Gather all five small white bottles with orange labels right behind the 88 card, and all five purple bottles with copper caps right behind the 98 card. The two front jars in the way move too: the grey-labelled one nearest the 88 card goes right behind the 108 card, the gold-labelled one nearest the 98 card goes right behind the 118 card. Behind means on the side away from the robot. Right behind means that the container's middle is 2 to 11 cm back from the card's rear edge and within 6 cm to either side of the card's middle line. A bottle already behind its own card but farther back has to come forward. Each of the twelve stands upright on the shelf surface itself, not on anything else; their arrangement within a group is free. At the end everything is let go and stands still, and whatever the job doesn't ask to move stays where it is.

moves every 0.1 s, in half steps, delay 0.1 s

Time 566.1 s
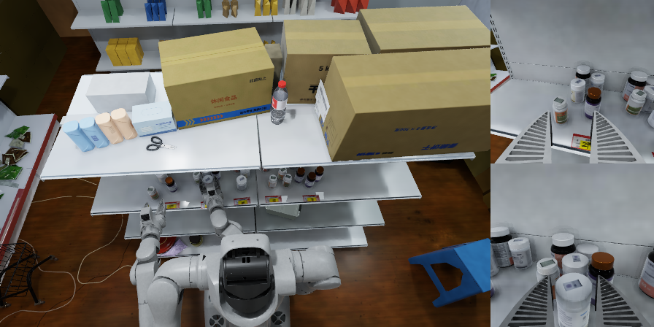C557 R445806424471534589595499531068e529775285 L389786379477547585597500526063e422751224

R496502498
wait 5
R505480488
R509460476
R517454489500486500500
R522456505500474500500
R533464522500468498496
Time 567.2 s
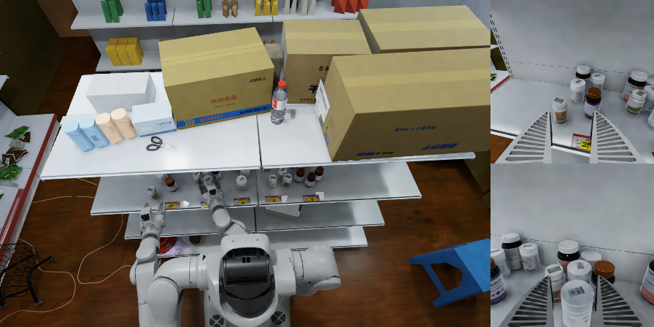C557 R446799421464535586592501538068e533777285 L389786379477547585597500526063e422751224

R535468528502466498500
R540476530504466498494
R540482530504466498500
R539486528502470498495
R535488526502476498500
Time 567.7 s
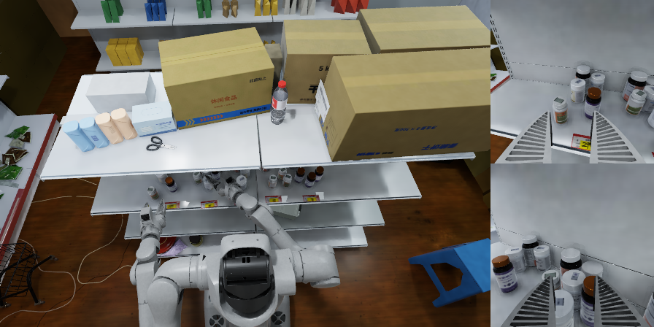C557 R452793426439535571576502565061e552780298 L389786379477547585597500526063e422751224

R529490524502480498500
R521492519502486498500
R515494521504492498500
R511496519502492500500
R511496519502494500500
